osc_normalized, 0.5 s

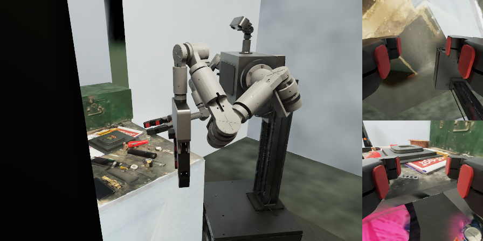R 537 -336 37, 97 20 -15, 20 -98 2, 106. L 377 431 149, -1 -1 -100, -2 -100 1, 106. Camera 459 1214 656, -10 -93 -34, -99 10 0

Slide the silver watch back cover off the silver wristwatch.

[-0.009, 0.025, -0.017, 0.000, 0.000, 0.000, -1.00, 0.000, 0.000, 0.000, 0.000, 0.000, 0.000, -1.00]
